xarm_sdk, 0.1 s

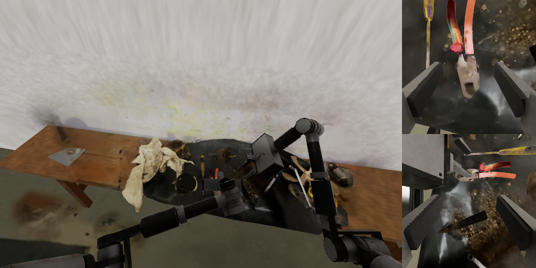R 575 -192 191, 3 50 -87, 100 -5 0, 50. L 573 -87 81, 50 -1 -86, -2 -100 0, 48. Base. Camera 143 1 804, 73 -1 -68, -1 -100 0
right.set_servo_cartesian([574.8, -191.6, 190.7, 179.8, -29.9, 87.3])
right.set_gripper_position(518)
left.set_servo_cartesian([572.7, -87.4, 81.3, -180.0, -30.3, -1.3])
left.set_gripper_position(495)
base.move(0.0, 0.0, 0.0)

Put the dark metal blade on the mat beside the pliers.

right.set_servo_cartesian([574.7, -191.5, 190.4, 179.8, -29.8, 87.3])
right.set_gripper_position(501)
left.set_servo_cartesian([572.9, -85.8, 83.3, -179.6, -29.8, -1.5])
left.set_gripper_position(488)
